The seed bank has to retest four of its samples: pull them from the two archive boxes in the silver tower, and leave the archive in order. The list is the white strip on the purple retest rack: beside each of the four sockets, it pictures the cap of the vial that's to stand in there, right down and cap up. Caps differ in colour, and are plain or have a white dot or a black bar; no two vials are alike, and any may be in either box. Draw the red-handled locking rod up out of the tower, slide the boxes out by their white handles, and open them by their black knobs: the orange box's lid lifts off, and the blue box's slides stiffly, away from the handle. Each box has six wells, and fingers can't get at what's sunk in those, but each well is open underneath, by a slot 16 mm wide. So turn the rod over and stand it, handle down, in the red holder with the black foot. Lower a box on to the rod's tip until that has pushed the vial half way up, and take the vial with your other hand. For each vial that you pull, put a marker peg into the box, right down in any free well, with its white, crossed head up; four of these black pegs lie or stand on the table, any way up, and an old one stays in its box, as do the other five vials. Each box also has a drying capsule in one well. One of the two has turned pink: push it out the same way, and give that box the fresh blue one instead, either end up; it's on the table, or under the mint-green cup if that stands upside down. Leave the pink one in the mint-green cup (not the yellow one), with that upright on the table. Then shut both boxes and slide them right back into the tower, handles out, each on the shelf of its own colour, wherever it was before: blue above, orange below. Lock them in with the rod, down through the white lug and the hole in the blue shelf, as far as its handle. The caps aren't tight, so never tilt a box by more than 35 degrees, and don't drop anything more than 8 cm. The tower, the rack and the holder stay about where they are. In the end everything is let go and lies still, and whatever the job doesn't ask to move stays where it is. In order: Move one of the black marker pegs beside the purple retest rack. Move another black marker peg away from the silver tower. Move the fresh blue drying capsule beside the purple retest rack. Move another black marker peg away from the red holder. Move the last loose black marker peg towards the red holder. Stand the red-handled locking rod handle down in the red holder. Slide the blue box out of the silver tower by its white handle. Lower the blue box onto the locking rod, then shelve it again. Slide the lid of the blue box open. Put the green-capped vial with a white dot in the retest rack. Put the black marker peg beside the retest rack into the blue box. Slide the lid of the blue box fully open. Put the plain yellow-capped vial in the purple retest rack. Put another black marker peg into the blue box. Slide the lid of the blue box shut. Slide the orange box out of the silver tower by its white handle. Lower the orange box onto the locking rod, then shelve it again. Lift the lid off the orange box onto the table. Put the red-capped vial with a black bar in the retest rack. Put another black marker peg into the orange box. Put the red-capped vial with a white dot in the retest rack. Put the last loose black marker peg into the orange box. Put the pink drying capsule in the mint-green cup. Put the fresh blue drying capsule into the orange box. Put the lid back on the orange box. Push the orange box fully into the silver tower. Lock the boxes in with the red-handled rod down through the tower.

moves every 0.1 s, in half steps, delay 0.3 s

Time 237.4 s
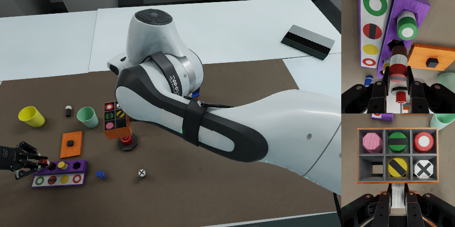C559 R466636325472596494482501598019e574571249 L378680300543589516466499594026e393562195

L502498496
hold
L504500496496500502490
L506502497490500503490
L506504499490500503490
L502506500492500503490
L498510504493500505490
L498512504493498505490
L498512504493498505490
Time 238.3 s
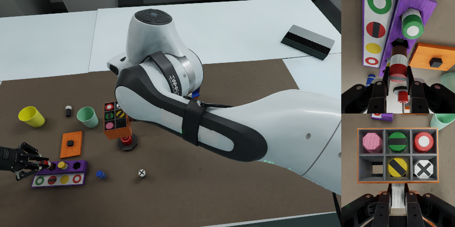C559 R466636324472596493482502598019e574571249 L379680299544589514467502594026e393562195

L498512504493498505490
L498512504493498505490
L497512506493498505490
L495512506493500505490
L493512505495500506490
L491510505
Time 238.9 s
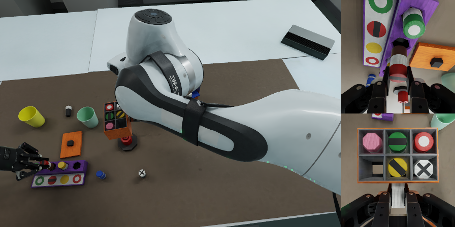C559 R466636324472596493482502598019e574571249 L380680299544589514466502594026e393562195

L491506507
L491502505
L493498505
L496496504
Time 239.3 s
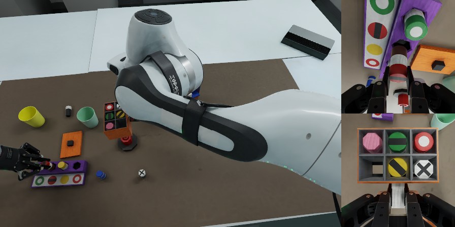C559 R466636324472596493482502598019e574571249 L380682299542590512466504594026e393562196

hold
hold
hold
hold
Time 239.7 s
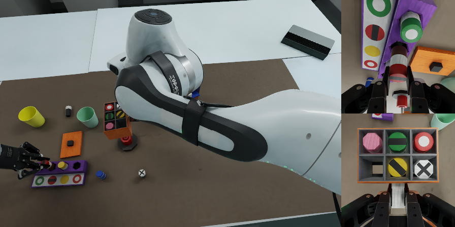C559 R466636324472596493482502598019e574571249 L379682300541590512466503594026e393562197

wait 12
L502502498
L502506498
L502508498
L502512498
L500514498
L500516498
L500518498
L498520500
L498520502
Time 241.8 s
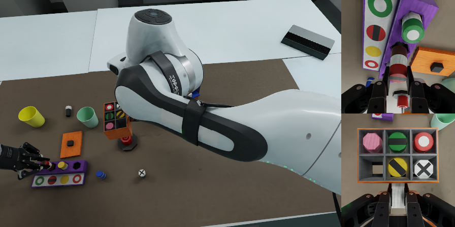C559 R466636324472596493482502598019e574571249 L379682299542590511466504594026e393562198

L497522506
L497524508
L497530510
L497530512
